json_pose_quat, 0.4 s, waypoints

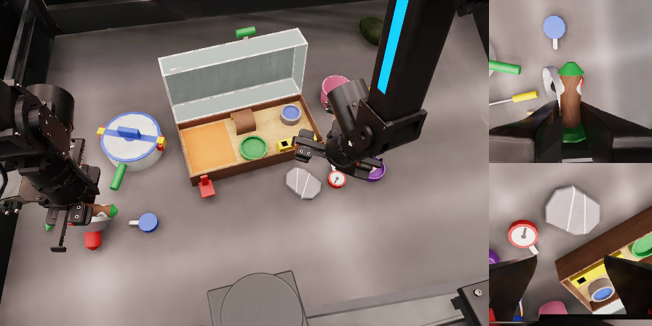R 336 -195 79, 34 11 -94, 40 88 25, 73. L 304 235 162, 3 8 -100, -98 22 -1, 20. Camera 32 38 713, 47 -11 -88, -24 -97 0
{"right": {"position": [0.336, -0.195, 0.079], "rotation": [0.153, 0.224, 0.958, 0.094], "gripper": 0.073}, "left": {"position": [0.304, 0.235, 0.162], "rotation": [0.038, -0.624, 0.780, 0.021], "gripper": 0.020}}

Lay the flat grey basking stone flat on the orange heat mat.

{"right": {"position": [0.320, -0.195, 0.070], "rotation": [0.141, 0.192, 0.964, 0.122], "gripper": 0.074}, "left": {"position": [0.304, 0.234, 0.162], "gripper": 0.000}}
